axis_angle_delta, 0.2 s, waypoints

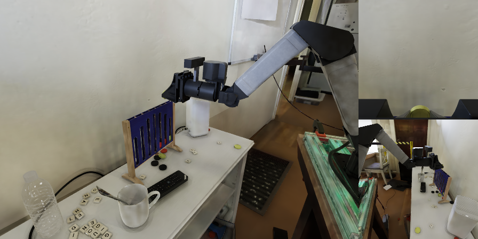R 601 -55 296, 98 -21 3, -21 -98 -1, 29. Camera 318 567 504, 32 -85 -41, -94 -35 0

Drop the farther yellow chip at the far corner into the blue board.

position: 1.2 0.1 -2.0; rotation: 0.00 1.00 -0.06 1.6; gripper: 2.2
